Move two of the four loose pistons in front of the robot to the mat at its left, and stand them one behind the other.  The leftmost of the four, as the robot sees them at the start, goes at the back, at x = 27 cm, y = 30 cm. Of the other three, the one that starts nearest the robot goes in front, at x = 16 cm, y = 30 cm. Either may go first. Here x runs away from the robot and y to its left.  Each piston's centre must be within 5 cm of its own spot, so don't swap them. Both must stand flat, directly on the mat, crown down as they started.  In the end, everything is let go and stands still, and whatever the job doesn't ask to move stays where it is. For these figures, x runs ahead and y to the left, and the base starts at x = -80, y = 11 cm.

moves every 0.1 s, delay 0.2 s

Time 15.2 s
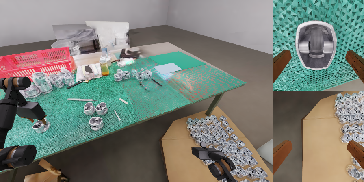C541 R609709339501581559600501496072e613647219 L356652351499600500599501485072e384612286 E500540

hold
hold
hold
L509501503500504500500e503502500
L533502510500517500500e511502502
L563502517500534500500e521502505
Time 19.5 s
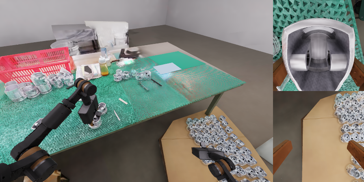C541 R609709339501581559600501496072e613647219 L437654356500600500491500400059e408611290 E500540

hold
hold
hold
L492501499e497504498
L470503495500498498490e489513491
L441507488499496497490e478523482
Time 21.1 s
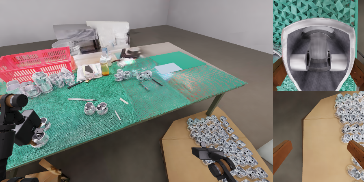C541 R609709339501581559600501496072e613647219 L370655327499600500512500401059e388630268 E500540

hold
L501507500
L502513501
L502514501499500499490
L501510500
L500507500
L500505500
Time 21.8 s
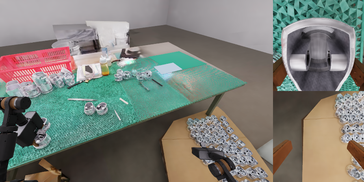C541 R609709339501581559600501496072e613647219 L370660327500600499511500401059e389631266 E500540

L500503500
L500502500500500500514
L500501500500500500514
L501500500500500500512
hold
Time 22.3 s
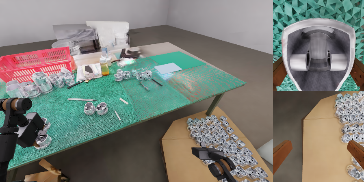C541 R609709339501581559600501496072e613647219 L370662327500600500511500401065e389632265 E500540

hold
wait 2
L500495500
L500488500
L500486501
L500486501
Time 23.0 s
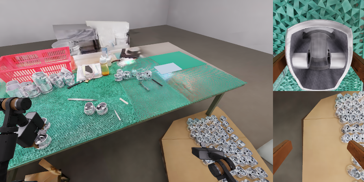C541 R609709339501581559600501496072e613647219 L370660327500600500511500401072e389632266 E500540

L500486501
L500492501
L500492501
L500488500
L500486501
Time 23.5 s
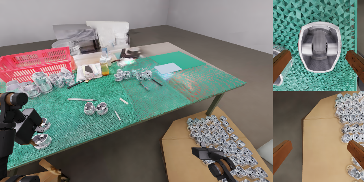C541 R609709339501581559600501496072e613647219 L371654328500600500511500401072e389629269 E500540

L501486501
L500485501
L500492501
L500498501
hold
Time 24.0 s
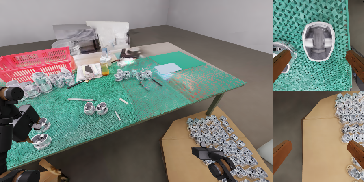C541 R609709339501581559600501496072e613647219 L371647328500600500511500401072e389627273 E500540

hold
hold
hold
hold
hold
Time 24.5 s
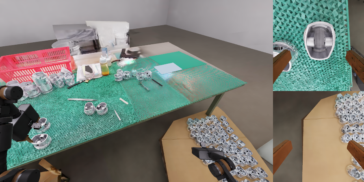C541 R609709339501581559600501496072e613647219 L370646328500600500511500401072e388626273 E500540

hold
hold
hold
hold
hold
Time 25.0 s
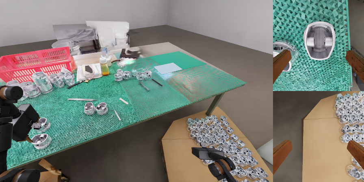C541 R609709339501581559600501496072e613647219 L370646328500600500511500401072e388626273 E500540

hold
hold
hold
hold
hold
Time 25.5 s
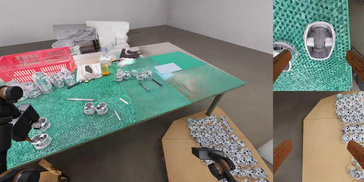C541 R609709339501581559600501496072e613647219 L370646328500600500511500401072e388626273 E500540

done
